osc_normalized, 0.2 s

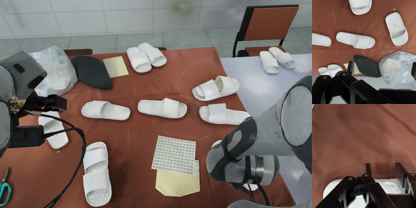R 296 -288 23, 0 1 -100, 83 56 0, 42. L 357 283 409, 49 1 -87, 0 100 1, 87. Camera -40 21 860, 66 -5 -75, -8 -100 0

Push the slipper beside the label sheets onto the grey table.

[0.047, -0.116, -0.013, -0.002, 0.002, 0.112, 0.04, 0.000, 0.000, 0.000, 0.000, 0.000, 0.000, -0.99]
